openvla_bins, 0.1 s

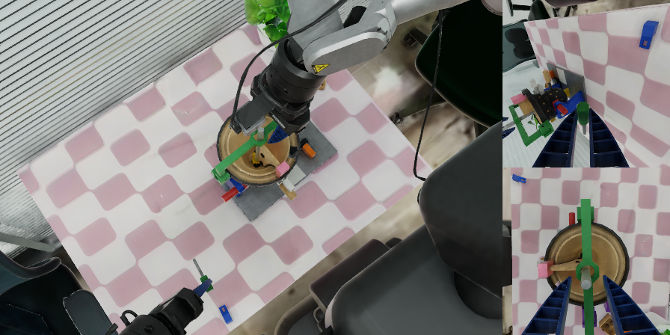R 27 -74 916, -26 43 86, -64 -75 18, 43. L -95 231 945, 47 -37 80, -59 54 60, 14. Camera 1120, 0 -25 -97

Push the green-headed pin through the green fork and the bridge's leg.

128 128 128 128 128 128 105 138 113 126 140 144 121 0
